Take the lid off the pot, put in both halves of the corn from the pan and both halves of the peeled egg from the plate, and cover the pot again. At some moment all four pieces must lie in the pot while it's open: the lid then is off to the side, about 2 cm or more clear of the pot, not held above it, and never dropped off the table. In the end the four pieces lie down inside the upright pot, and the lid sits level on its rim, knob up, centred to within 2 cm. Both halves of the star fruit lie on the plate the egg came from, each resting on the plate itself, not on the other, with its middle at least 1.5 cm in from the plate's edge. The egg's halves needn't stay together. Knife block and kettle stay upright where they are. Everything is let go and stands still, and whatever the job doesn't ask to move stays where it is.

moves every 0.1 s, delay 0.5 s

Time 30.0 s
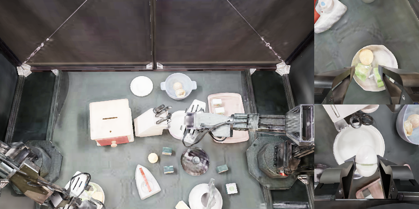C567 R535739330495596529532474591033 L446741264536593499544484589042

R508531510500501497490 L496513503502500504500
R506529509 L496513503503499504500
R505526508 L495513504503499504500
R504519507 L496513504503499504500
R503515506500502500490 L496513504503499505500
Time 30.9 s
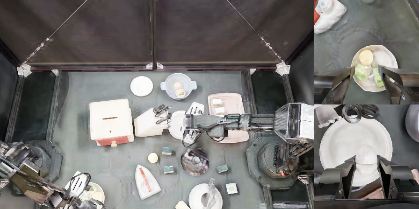C567 R536752333497596528531474591033 L446741263536593499544484588042

R505503502 L497513503503499504500
R506504502 L497512504503499504500
R504493500 L496513504503499504500
R502483498500501500500 L496513504503499504500
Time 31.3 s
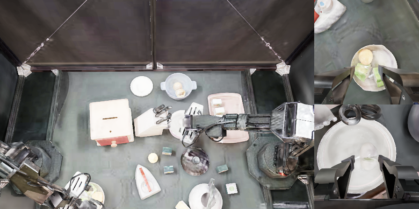C567 R536754334496596529532474591042 L446741263535594499544485588042

R502465493 L497512503502499504500
R499451489 L496512504502499504500
R497447470500493503500 L497512504503499504500
R495449453499487505500 L497513503503499504500
R482466439498484507500 L496513504503499504500
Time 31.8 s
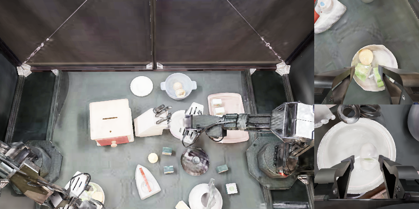C567 R537753333497596528532474591043 L446741263535594499544484588042

R470481434497484508500 L496513504503499504500
R454494443496489508500 L496512503503499504500
R442501453495494508500 L496513504503499504500
R441513469494499507500 L496513504503499504500
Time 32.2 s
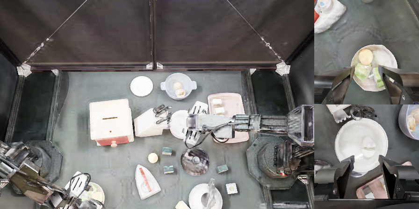C567 R537739327495596528529475592043 L446741263535594499544484588042

R444521480494502508500 L496513503502499504500
R457526491495505507505 L496513503503499504500
R467528496495506506505 L496513503503499504500
R478522498497504504500 L496513504503499504500
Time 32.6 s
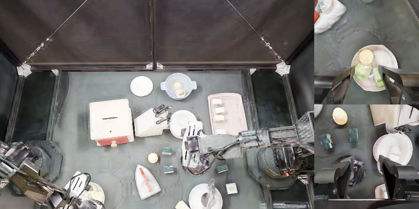C567 R526732305482596522515480597043 L446741263536593499544484588042

R485517501498503503500 L495513504503499505500
R491508503 L496513503503499505500
R494502503 L496513504503499505500
R496499503 L496513504502499504500
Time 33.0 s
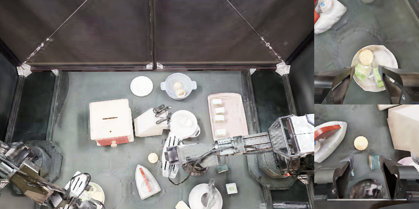C567 R510740298475595516518488598046 L446741263536593499544484588042

R497498503 L496513503502499504500
R497497504 L497512503503500504500
R497497504 L496512503503500504500
R497497504 L496512504503499504500
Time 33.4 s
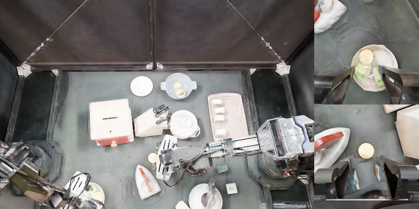C567 R505747296473595515521491597047 L446741263535594499544484588042

R497497504 L497512504503499504500
R497497504 L497512504503499504500
R498498503 L497512504503499504500
R499499502 L497512504503499504500
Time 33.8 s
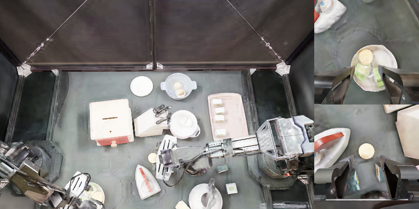C567 R505747297473595515521491597047 L446741263535594499544484588042

L497512504503499504500
L497512504503499504500
L497512504503499504500
L497512504503499504500
L497512504503499504500
L497512504503499504500
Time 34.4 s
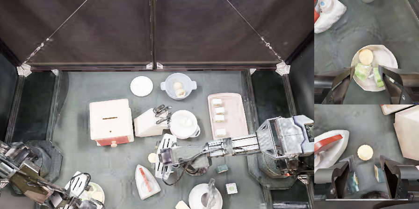C567 R505746297473595515522491597047 L446741263535593499544484588042

R501508503500500499500 L497512503503500504500
R502517508501501498500 L497512504503499504500
R501522507 L497510502502499503500
R500523505 L497509502502500503500
R500520502 L497508502501499503500
R500517502 L497508503501499503500
R502511501 L497508502502500503500
R502505500 L497508503502500503500
R503503500500500500460 L497508503502500503500
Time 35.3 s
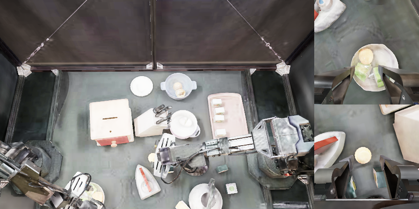C567 R503750299473595516523491597047 L446742264534594500544484588042

R502502500500500500460 L498508503502500502500
R504502500500500499466 L498508503
R505503500500499499473 L498508502502499503500
R504502500500499499474 L497508503502499503500
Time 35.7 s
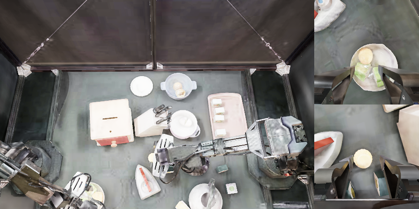C567 R503755300474595516523490597047 L446742263534594500544484588042

R505503500500500499474 L497508502
R505503500 L498508502
R502499499 L495516505503499505500
R501497499500499501490 L492525509504498507500
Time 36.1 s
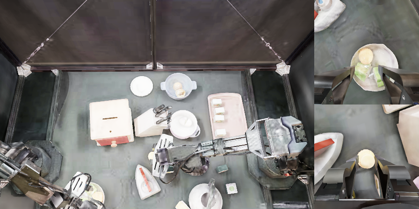C567 R502755300473595516523491597027 L446742264534594500544484588042

R500492499 L494530509504498506500
R500488499 L498531507503498505500
R503481500499502500490 L502530506502498504500
R504476500499504500490 L503530505502498503500
R509473500493519502490 L503526505501498502500
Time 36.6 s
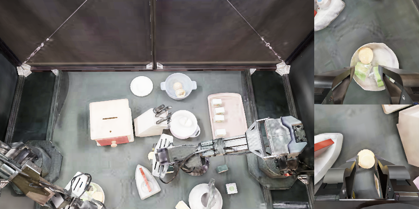C567 R502755300473595516523491597026 L445745264532595501545484588042

R513471499488533505490 L502523505
R516468500484544506490 L500516506
R518467499482549506490 L497512506501498503500
R522469502481554505490 L495510506501498503500
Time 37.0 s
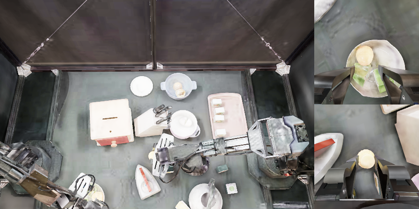C567 R503751300474595516525491596026 L446752264530595502545484588042

R523470502481556505490 L496509505502498503500
R524473505481558504490 L496509506502498503460
R526477506481558503490 L495509506502499503460
R527482508481558502490 L496508504501499502471
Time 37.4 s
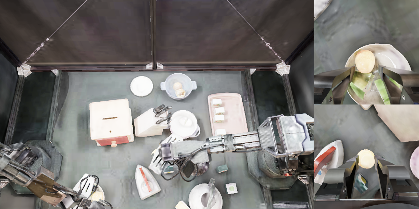C567 R506743300475596512564507577026 L448755264531595502545484588042

R527484508482558502490 L496508505501498502473
R526486509482559501490 L496508505501498503473
R526488509482559500490 L495508505501499503474
R525490510482559499490 L497498502
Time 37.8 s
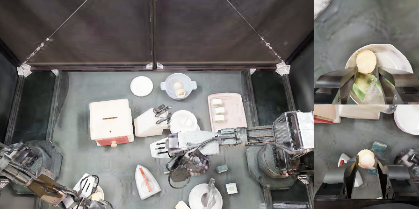C567 R512733303476597508597523510026 L448756265531595502545484588029

R525492511483559499490 L500488500501499501490
R524495511483559498490 L503471496
R523496511483559497490 L505458492
R522498512484559497490 L513451501502500504490
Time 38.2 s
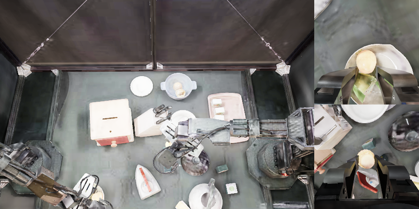C567 R520727308479598503574518436026 L448756265531595502544484588027

R521499513484559496490 L522448511505499507490
R517502514484558496490 L539457526506494511490
R515505515484559495490 L550467535506490512490
R511508514484559494490 L558483541505490514490
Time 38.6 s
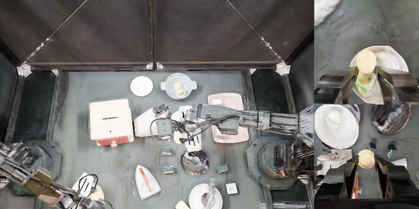C567 R530724315482598498497497400026 L448747264531595503543484589027

R508511513484558493490 L562492542504491515490
R504514512483558492490 L564498542503494516490
R502517511483558491490 L565500542502496516490
R499518509483558490490 L563510540501499515490
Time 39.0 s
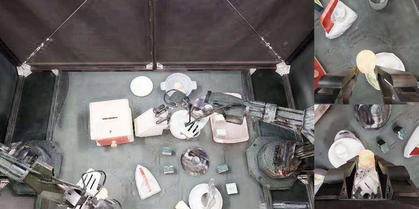C567 R536724320483598493434483427026 L458731268524597508544482588027

R498518509483557490490 L560519539500500515490
R497516508483555489490 L546533531499502514490
R496514507483554489490 L534542524498504513490
R496512506484550489490 L521542515497505511490
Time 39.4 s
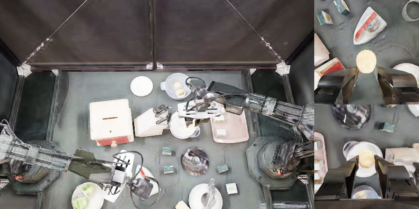C567 R539727325483598487402483498026 L479726283506599513540485590026

R496510505486546489490 L514539509497505510490
R497508504491530493490 L508530507498503506490
R497507503495515496490 L506522505499501503490
R498504501498505498490 L504512504
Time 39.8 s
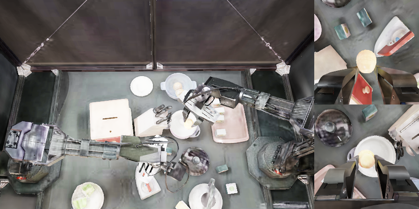C567 R538732327484596479427502568026 L498733296489598514544493589026

R499502500 L503507503
L502503503
L502502502
L502501503
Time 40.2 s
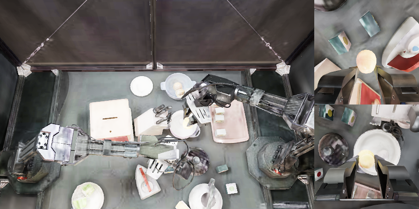C567 R536734328483595474469520593026 L502745299479597512550499587026

L501502503
L501502503
L501502503
L501502503
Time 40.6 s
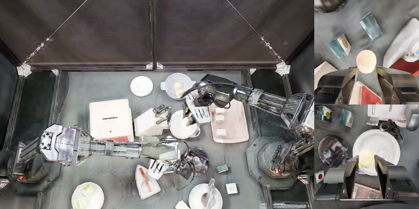C567 R536735328483595474472521594026 L503747299479597512550500587026

L501502503
L501502503
L500501503
hold
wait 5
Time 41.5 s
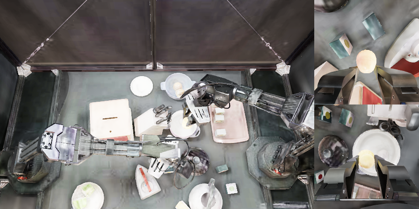C567 R536735328483595473473521594026 L503747300479597512550500587026

R501509496
R502517492499499499490
R502528491 L497508499
R502533491 L494515499500500502490
R502531493 L495518499
R501528493 L496520499
R501523495 L498518499
R500517495500499500490 L499514498500499500490
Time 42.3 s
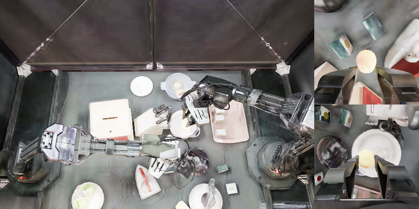C567 R535738328483595473473522594026 L503747300479597512550500587026

R501511496500499500514 L499509499500499500520
R502506495499499500513 L499504499500500500520
R504505495499498499511 L499503499500500500516
R505504495 L498502499
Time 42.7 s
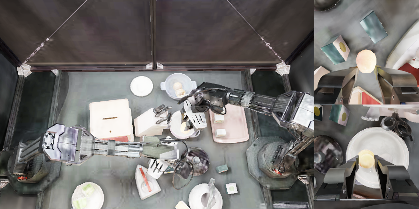C567 R535748327483595473473522594026 L502753300478597511550501587026

R505504495 L498501499
R505504495 L498501499
R504503496 L498501499
R504494499500499500500 L503491498500499499500
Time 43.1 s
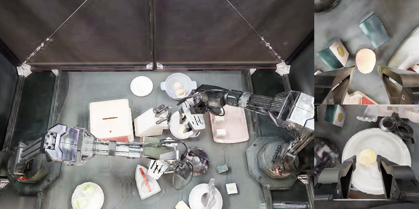C567 R534750327482595473473521594037 L503755300479597511550501587044

R503486502501499501500 L508482497500499497500
R506469500 L508463497
R507455498 L507447496
R506454475505495501500 L493434489498509498500
R504460452508489501500 L479428484497518498500
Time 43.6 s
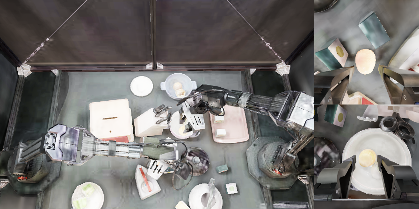C567 R534750327482595473473522594038 L502756299479597511550501587044

R493475433510483502507 L462440475495528498500
R485488426512481503507 L447456468494534499500
R468501442513486504506 L438474463494539499505
R454507458514491505500 L434485461493542499505
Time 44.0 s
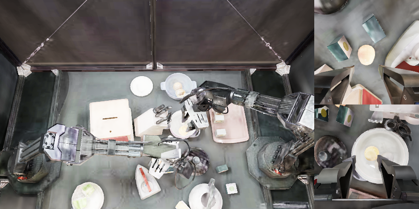C567 R536738325482595475473520594038 L503744299479597511552502586044

R450517480514498506500 L433494461493546499505
R451523492513501507500 L433498462493548499500
R463527501512503507500 L435502464494549499500
R472526504511504506500 L437505464495550499500
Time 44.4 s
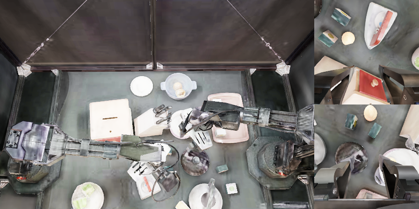C567 R532732304483597482457509590044 L490728292483598511577506563045

R482521503507502504500 L440512466495550500500
R487516502503499502500 L442517468495550500500
R493508501 L449526472496548501500
R496502501 L456533476496546500500
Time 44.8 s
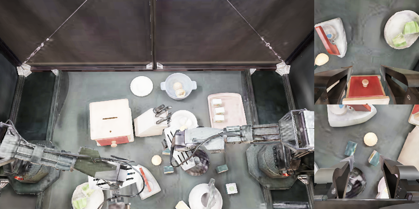C567 R516738297477597497456492589046 L469725279491599509599508509051

R498500501 L468538483497539501500
R498499500 L477538488498533501500
L485532494499519501505
L488527496500508502505
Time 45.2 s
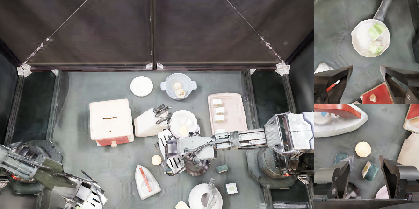C567 R510746297473596505460484590046 L450728267498600505585504447051

L491518498501502503500
L493512499502501503500
L494508500502501503500
L494507500502501503500
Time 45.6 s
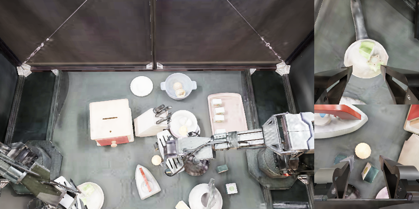C567 R510747297473596505460484590046 L440740260502600499549498413053

L494507501502500503500
L494507501502500503500
L494507501502501503500
L495507501502501503500
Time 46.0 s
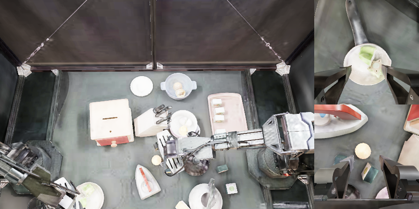C567 R509747297472596505459484590046 L440743259502600499548498412055

L494507501502500503500
L494507501502500503500
L495507500502501503500
L494507501502501503500
L494507501502500503500
L495506501502500503500
L494507501502501503500
L495507500502501503500
R505503498501500500507 L495507501502500503500
R509507494501500499507 L495506501502500503500
R510507495 L491514502503501504500
R508504494500500500500 L487522504504501506500
R503510497500500500500 L488527503504501506500
R501519498 L491528503503500504500
R500526499 L492528501502500503500
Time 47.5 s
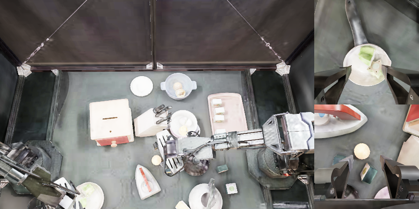C567 R509747298472596506459483589050 L439743259502600499548498412055

R500530500499500497500 L493529501502500503500
R499525500 L494526501502501503500
R499521500500501498500 L495522501501501502500
R499512500 L494515501
